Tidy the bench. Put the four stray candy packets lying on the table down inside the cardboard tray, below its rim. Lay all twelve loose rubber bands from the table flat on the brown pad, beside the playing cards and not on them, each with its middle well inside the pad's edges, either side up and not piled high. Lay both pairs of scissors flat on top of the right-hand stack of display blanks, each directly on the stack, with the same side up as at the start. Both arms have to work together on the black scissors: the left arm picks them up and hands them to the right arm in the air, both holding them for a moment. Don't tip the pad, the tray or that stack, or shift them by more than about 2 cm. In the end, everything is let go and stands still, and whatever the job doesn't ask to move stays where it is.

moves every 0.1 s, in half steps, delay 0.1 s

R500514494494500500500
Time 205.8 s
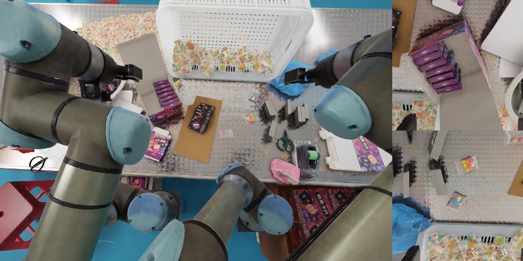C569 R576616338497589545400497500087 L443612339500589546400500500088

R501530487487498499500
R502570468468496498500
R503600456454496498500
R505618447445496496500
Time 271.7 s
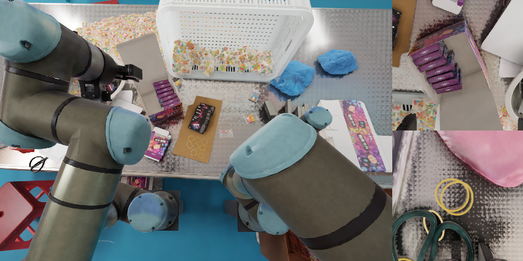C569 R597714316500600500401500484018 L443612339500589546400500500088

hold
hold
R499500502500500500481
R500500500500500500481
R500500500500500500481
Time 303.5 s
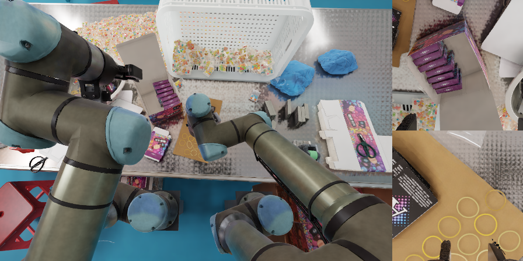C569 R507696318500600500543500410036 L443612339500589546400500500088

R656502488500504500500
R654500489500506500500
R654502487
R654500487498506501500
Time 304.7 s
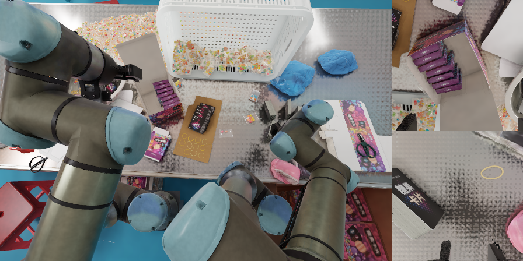C569 R592696312500600500534500406036 L443612339500589546400500500088

R608514495
R561528497
R530540496
R504530499
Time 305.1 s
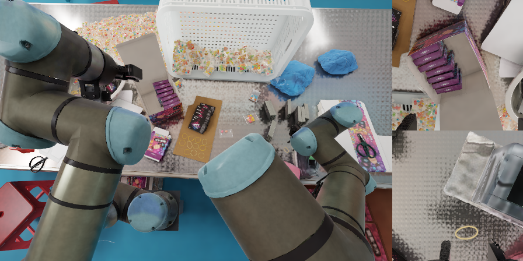C569 R606701311500600500534500406036 L443612339500589546400500500088

R499514498
hold
hold
R500514500
R500528500
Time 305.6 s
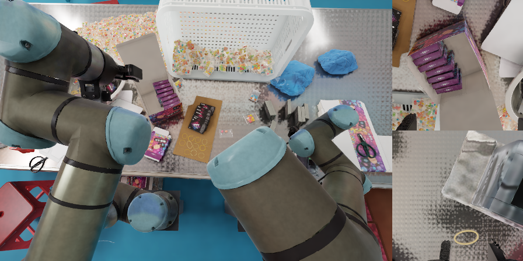C569 R606702311500600500534500406036 L443612339500589546400500500088

R498548499
R498556499
R498550499
R500536500
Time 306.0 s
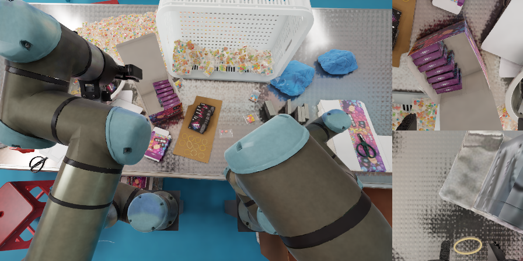C569 R606711311500600500534500406036 L443612339500589546400500500088

R500520500
R498514499
R498508499
R498504499
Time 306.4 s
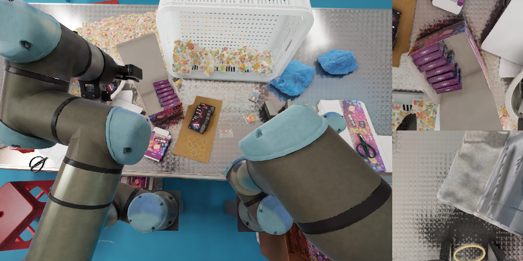C569 R606714311500600500534500406036 L443612339500589546400500500088

hold
hold
hold
R500500500500502500482
R500500500500502500482
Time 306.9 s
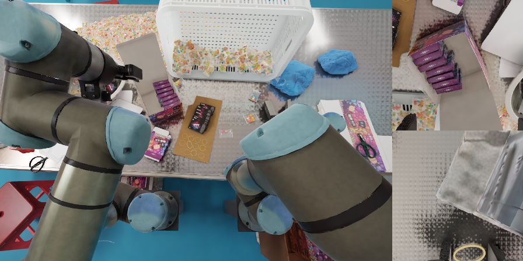C569 R606714311500600500533500406035 L443612339500589546400500500088

R500500500500502500483
hold
hold
hold
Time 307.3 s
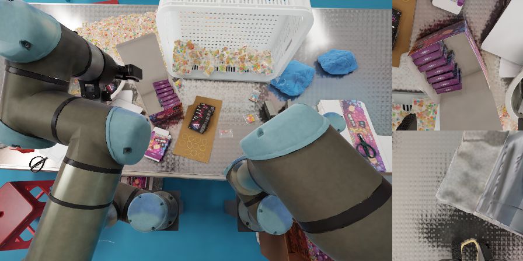C569 R606714311500600500533500406018 L443612339500589546400500500088

hold
R500476500
R500452500
R502434501
R502434501
R500458500
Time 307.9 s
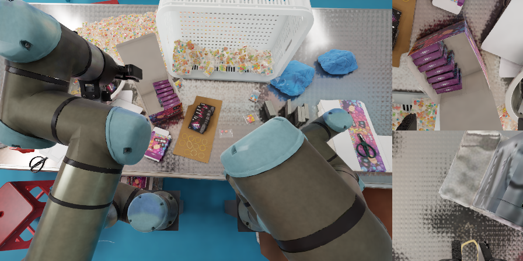C569 R606705311500600500533500406018 L443612339500589546400500500088

R500480500
hold
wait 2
R482500501
R459500500
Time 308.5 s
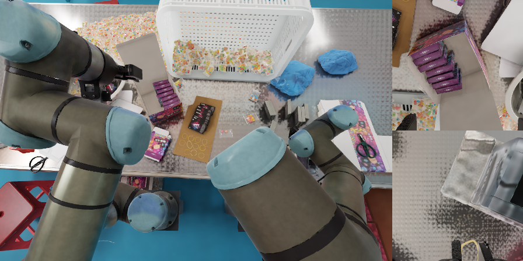C569 R606702311500600500533500405018 L443612339500589546400500500088

R407500499
R370500501
R341500500
R337502499
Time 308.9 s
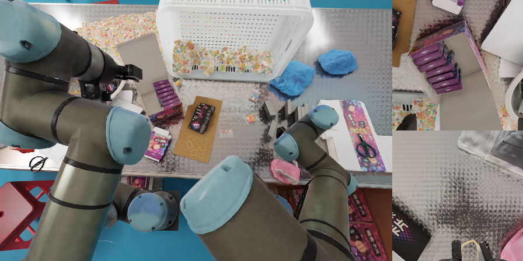C569 R585702311500600500533500405018 L443612339500589546400500500088

R332502498
R332502498
R332500498
R332500498
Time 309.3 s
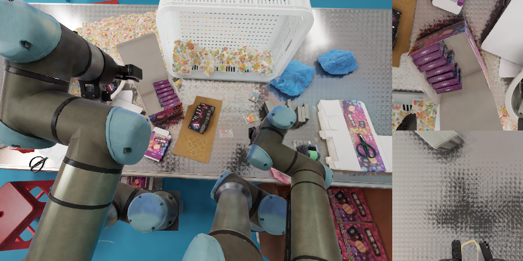C569 R554702311500600500533500405018 L443612339500589546400500500088

R333500500
R333500502
R333500500
R333500500
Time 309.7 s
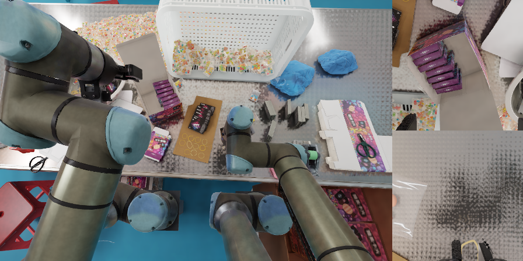C569 R520702311500600500533500405018 L443612339500589546400500500088

R333502500
R333502500
R339500501
R345500499
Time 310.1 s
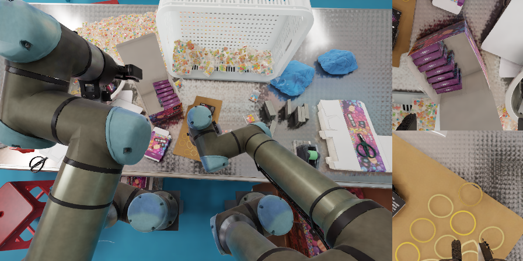C569 R493702311500600500533500405018 L443612339500589546400500500088

R390522500
R430544500
R475556500
R487552499
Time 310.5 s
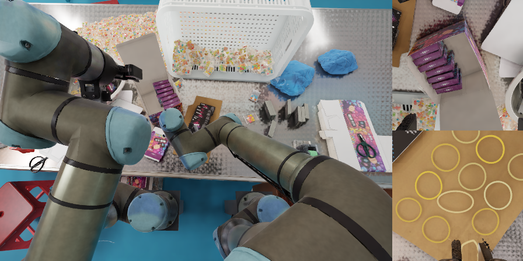C569 R478708311500600500533500405018 L443612339500589546400500500088

R500532500500500500515
R499514498500500500515
R500500500500500500514
hold
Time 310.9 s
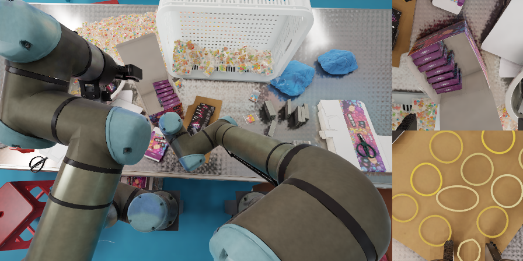C569 R478712311500600500533500405033 L443612339500589546400500500088

hold
hold
hold
hold
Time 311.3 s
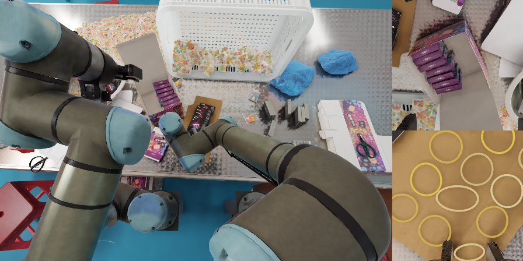C569 R478712311500600500533500405033 L443612339500589546400500500088

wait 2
R500484500 L481506492499506502500
R500466500 L463512485497514503500
R513424509 L415526468492530508500
R523396517499500502500 L384536458488542509500
R549378537496506517494 L354544447487552514500
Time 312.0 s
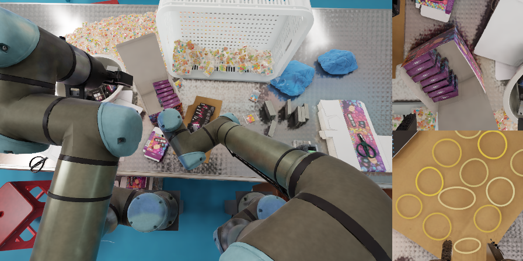C569 R480701313500600500533500405033 L430616334503591542401496516088

R564384547493512531494 L353544443487554512500
R581388557493516535495 L349544442487556514500
R581390557492514531500 L349544442485554512500
R582390561493514531500 L349544444487556514500
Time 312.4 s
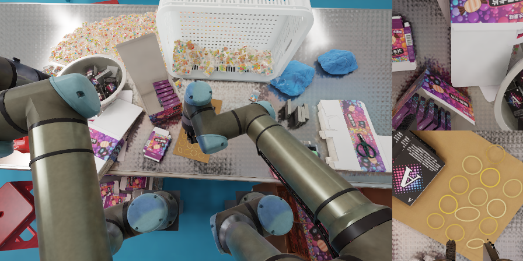C569 R492680322481598496525500403027 L403624324509594532413491549088

R582390561493514531500 L349544442487554514500
R579396558493514531500 L349546442487556514500
R575398557495512528500 L349546442485554514500
R554426542495508520500 L349546442485556512500
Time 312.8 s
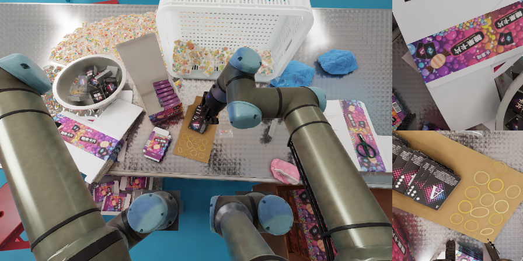C569 R507660333462592494516500401027 L376632313509598520437490577088

R536448528497506513500 L349544442485554512500
R515480511498502507500 L346544441485554512500
R508492506 L349544442487554514500
L351544444487554514500
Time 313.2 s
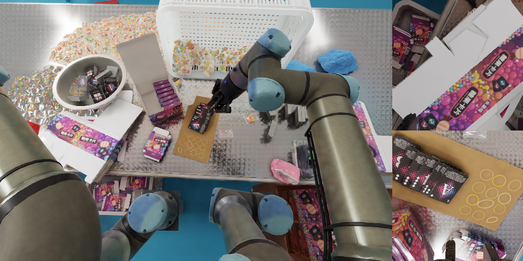C569 R512654336457590494514500401027 L348640303506600508467495594088

L354542447487552514500
L390532458490540511500
L424522470493528506500
L468510488497512503500
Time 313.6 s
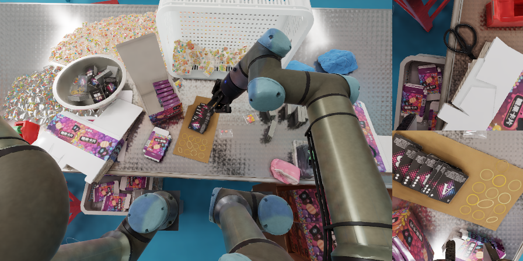C569 R512654336457590494514500401027 L327647295500600501494499600088

L484504496
hold
hold
hold
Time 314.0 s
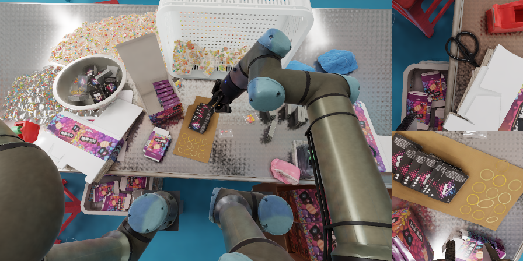C569 R512654336457590494514500401027 L325647294500600500496500600088

L493520498500494500460
L486542493500488500460
L471594485500472500460
L463630479500462500460
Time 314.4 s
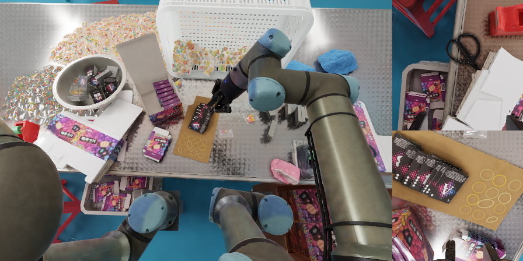C569 R512654336457590494514500401027 L323654293499600500489500599056

L456658472499452498464
L454662473499452498474
L452662473499452498484
L454658475500452500500
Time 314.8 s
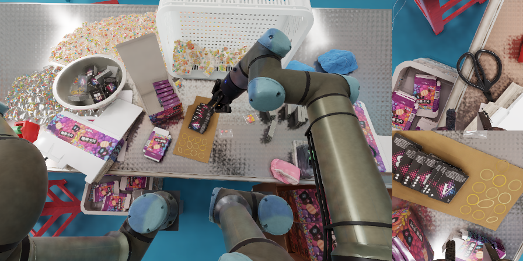C569 R512654336457590494514500401027 L314683289500600500460500592020

L466620480500464500500
L478584485500474500500
L492538492500490500500
L497518495
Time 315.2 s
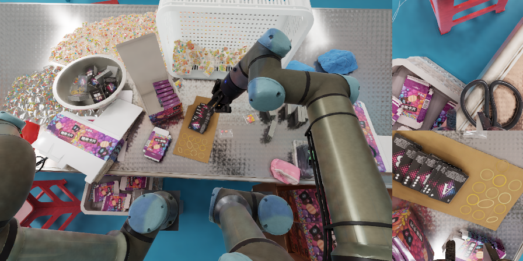C569 R512654336457590494514500401027 L309700286500600500444500583021

L501504498
hold
hold
L500518500
L500536500499498498500
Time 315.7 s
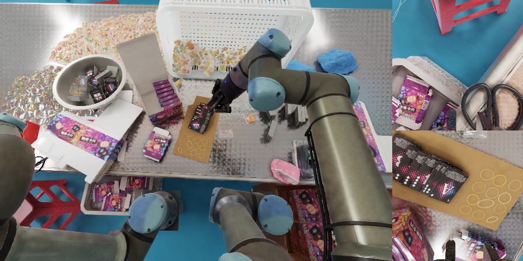C569 R512654336457590494514500401027 L309701286500600500444500583021

L500558500
L500566500
L501556498
L502540499
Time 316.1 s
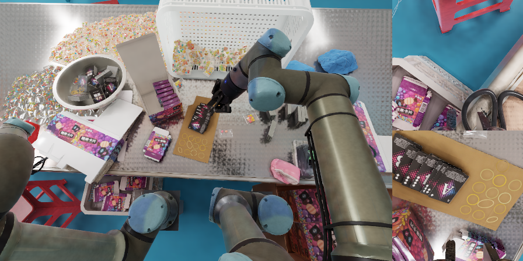C569 R512654336457590494514500401027 L309711286500600500443500582021

L502522499
L500516500
L500508500
L500504500
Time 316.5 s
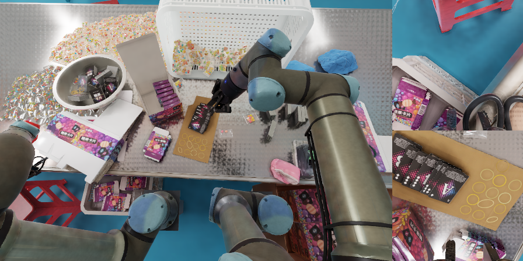C569 R512654336457590494514500401027 L309714286500600500443500582021

hold
hold
L500502500500500500480
L500502500500500500480
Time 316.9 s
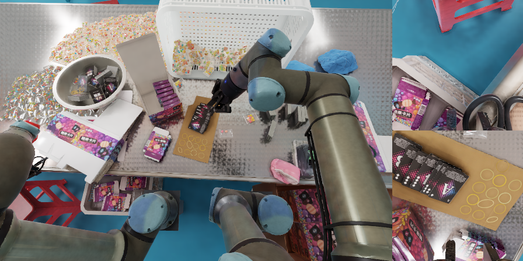C569 R512654336457590494514500401027 L309714286500600500443500582020

L500502500500500500481
L502502499500500500492
L502502499500500500492
L502502499500500500492
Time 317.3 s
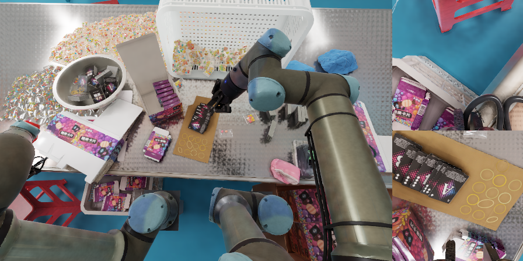C569 R512654336457590494514500401027 L309714286500600500443500582009

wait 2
L499496496
L497490490
L489488472
L481488457
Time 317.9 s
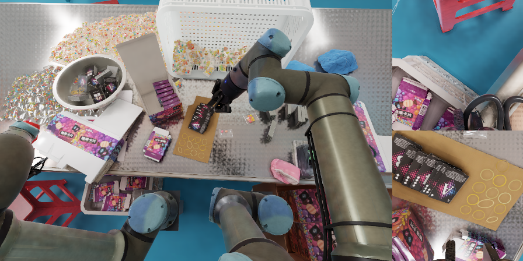C569 R512654336457590494514500401027 L309713284501600500443501582009

L479474460
L486458471
L493420487
L495396495
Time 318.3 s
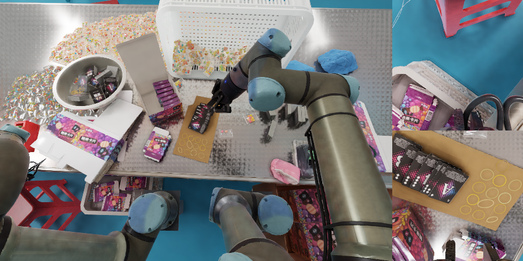C569 R512654336457590494514500401027 L306704278501600500443501582009

L496406501
L498432501
L498468501
L498482501
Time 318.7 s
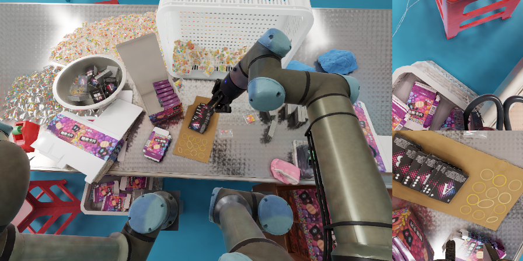C569 R512654336457590494514500401027 L306694278501600500443501582009

L498496501
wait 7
L512484505
L521470509
L551434522
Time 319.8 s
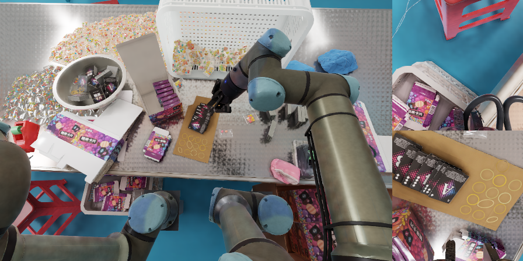C569 R512654336457590494514500401027 L308690279500600500443500582009

L570410529
L599396540
L610404542
L630426547500506500492
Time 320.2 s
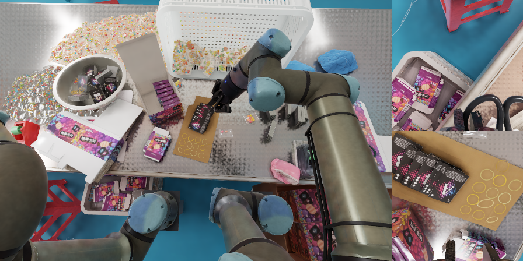C569 R512654336457590494514500401027 L323674285500600500443500582009

L638444547500512500492
L648472546500518500492
L650484546500518500492
L652496545500518500492
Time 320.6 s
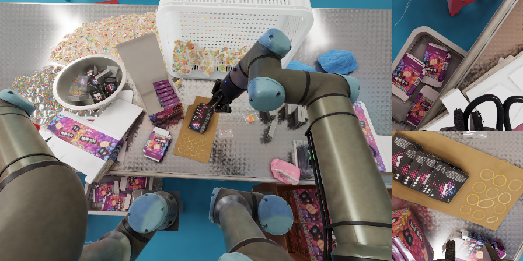C569 R512654336457590494514500401027 L349667293500600500451500587009

L652496545500516500492
L652498545500516500492
L652498545499516498492
L652498545499518498492
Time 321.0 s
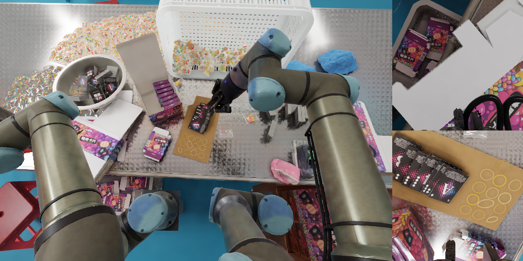C569 R512654336457590494514500401027 L377666302500600500460500592009

L654498545499518498492
L654498545500516500492
L654498545500516500492
L652498543500516500492
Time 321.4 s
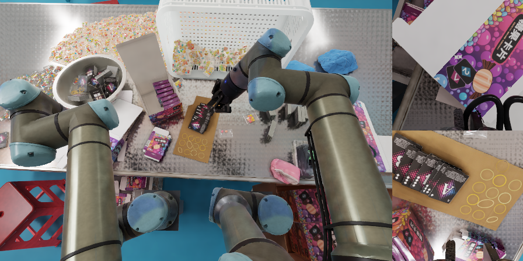C569 R512654336457590494514500401027 L405666310500600500470500596009

L652496543500518500492
L652498545500516500492
L652498545500516500492
L652498543498516501492
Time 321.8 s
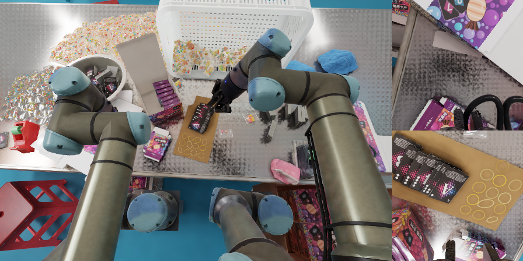C569 R512654336457590494514500401027 L432665318500600501481499598009

L652498543498518501492
R483496515 L652496545498518501492
R468490529 L652498545500516500492
R455486541 L648496544500516500492
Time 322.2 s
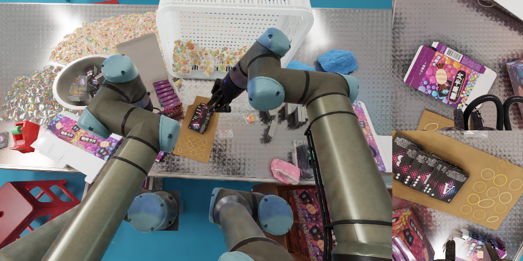C569 R509653338457590494514500401027 L460664326500600500492500600009

R456484538 L643498541500516500492
R471490524 L606498532500512500492
R488494511 L574500522500508500492
R498500501 L532500510
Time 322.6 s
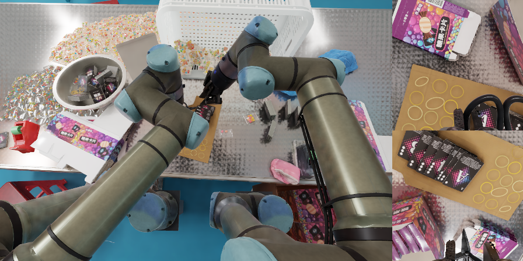C569 R504652343457590494514500401027 L480664332500600500500500600009

L516498504
hold
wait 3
R492520500
R484540500
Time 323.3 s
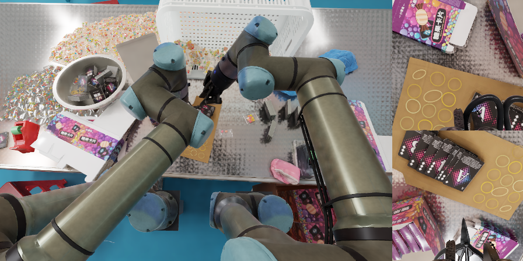C569 R503653343457590494514500401027 L482664333500600500501500600009

R475560498
R473564499
R477552498
R483538498
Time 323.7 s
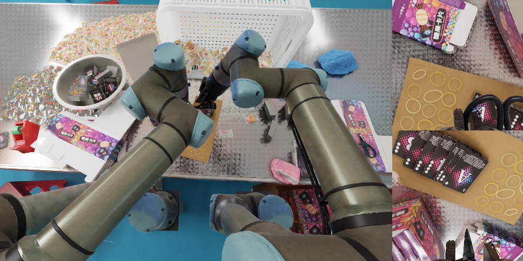C569 R499663343457590494514500401027 L482664333500600500501500600009

R492516500
R498508501
R500500500502502499472
R500500500502502499472
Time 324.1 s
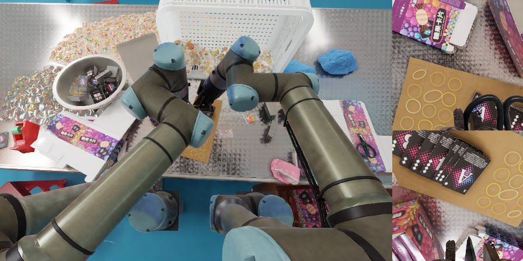C569 R498665343457590494514500401026 L482664333500600500501500600009

R500500500500500500473
R502498501500500500488
R501498502500500500488
R501498502502502499488
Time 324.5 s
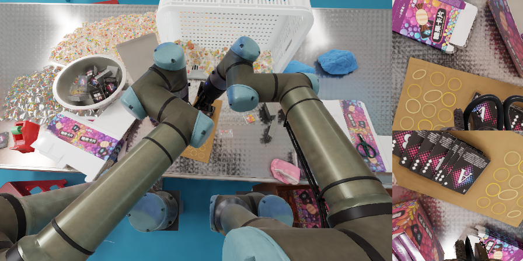C569 R498665343457590494514500401011 L482664333500600500501500600009

hold
hold
hold
hold
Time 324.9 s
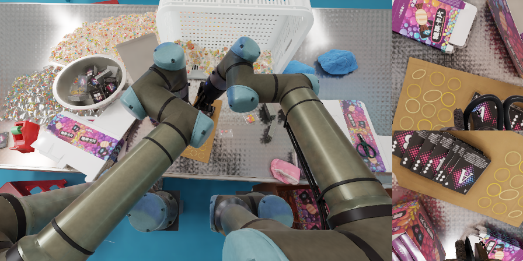C569 R498665343457590494513500401011 L482664333500600500501500600009

L500502500500500500514
L500502500500500500511
L500502500500500500511
hold
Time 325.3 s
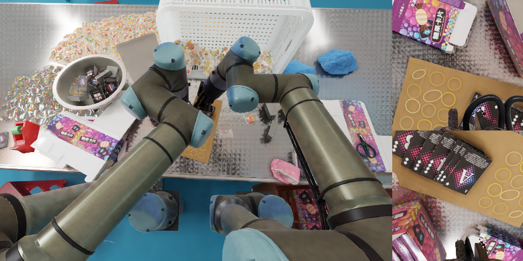C569 R498665343457590495513501401011 L482664333500600500501500600021

L500490500
L500476500
L489450499
L481432499
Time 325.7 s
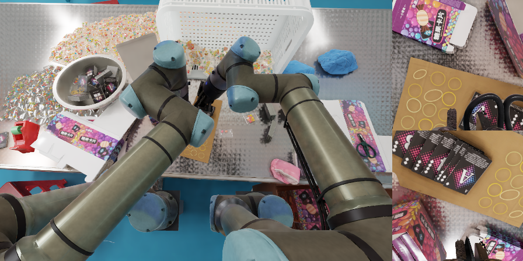C569 R498665343457590495513501401011 L482660333500600500501500600020

L477440500
L482456501
L490480501
L494488502
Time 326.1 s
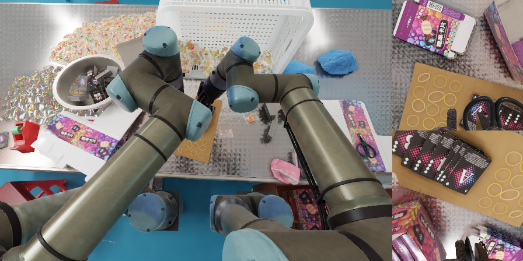C569 R498665343457590495513501401011 L479652333500600500501500600020

hold
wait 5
R518502499 L481496497500496500500
R537504499499502498490 L459494494500494500500
R587508500499506498490 L410486488500486500500
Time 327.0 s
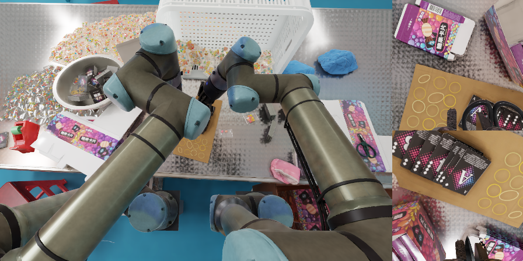C569 R502665343457590495513500401011 L474650332500600500498500600020

R620512500499508498490 L374480483500480500500
R651514502500510500490 L344474479500474500500
R653516501499510498490 L340474480500474500500
R658516502499512498490 L338472480500474500500
